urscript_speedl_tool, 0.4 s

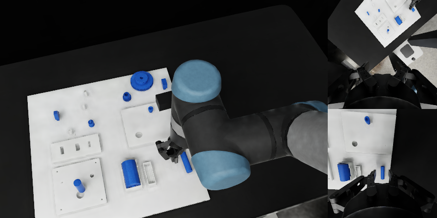R 54 710 298, 0 100 -1, 95 0 31, 41. L -285 433 96, -2 100 0, 90 2 -44, 85. Camera 757, 1 86 51, 100 -1 0

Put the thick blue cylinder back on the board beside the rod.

speedl(in_tool([0.000, 0.000, -0.015, 0.00, 0.00, 0.00]), a=5) # right
rq_move(134) # right
speedl(in_tool([0.000, 0.000, 0.000, 0.00, 0.00, 0.00]), a=5) # left
rq_move(0) # left
